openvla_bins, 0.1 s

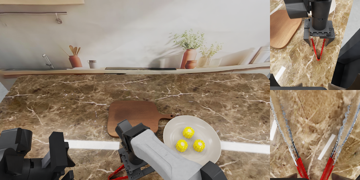R -35 316 635, 0 68 73, 41 66 -62, 74. L -194 265 503, 66 27 70, 40 66 -63, 56. Camera 706, 0 -68 -73

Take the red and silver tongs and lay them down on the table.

128 127 127 128 128 128 255 128 128 128 128 128 128 191
